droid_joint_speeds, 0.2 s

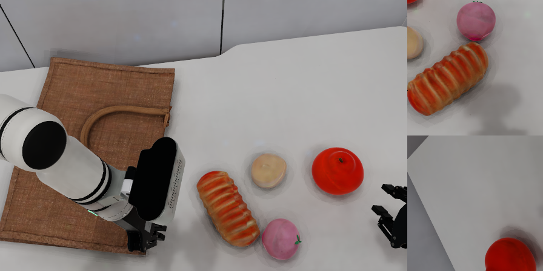R joints -32 92 -129 -111 -42 13 185, 290 -252 102, 81 15 -56, -58 36 -74, 34. L joints -61 -78 154 75 -104 -53 69, 305 110 93, -9 -30 -95, -95 30 0, 9. Camera 116 71 782, 44 -8 -89, -17 -99 0

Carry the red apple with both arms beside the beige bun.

done
